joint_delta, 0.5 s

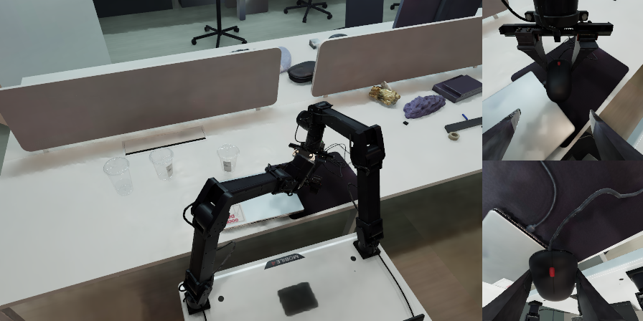R joints 8 111 100 -86 -11 50, 328 -215 113, -19 18 -96, -67 -75 0, 56. L joints -69 103 82 -20 -21 -15, 247 -141 168, 57 -52 -64, -67 -74 0, 87. Camera -462 312 1072, 67 -22 -71, -31 -95 0

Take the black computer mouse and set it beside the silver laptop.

R500497500499498501460 L525582532559516512501
